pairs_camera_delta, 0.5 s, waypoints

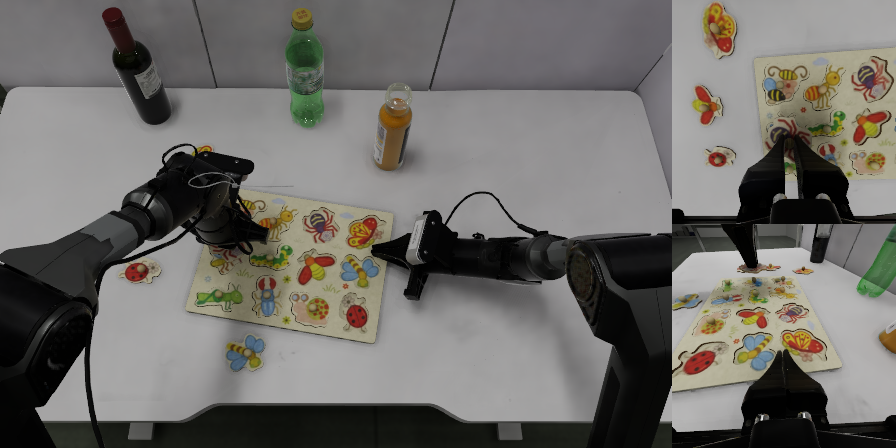R 72 44 901, -86 -3 52, 28 -86 42, 0. L -167 23 859, -1 32 95, 97 22 -6, 11. Camera 847, 1 -43 -90

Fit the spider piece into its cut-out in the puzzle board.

R: position x=+3 y=+5 z=+5 rotation rx=-0.7 ry=+1.4 rz=-0.3 | L: position x=+115 y=-37 z=+21 rotation rx=-1.9 ry=+8.7 rz=+16.3 grip=-11
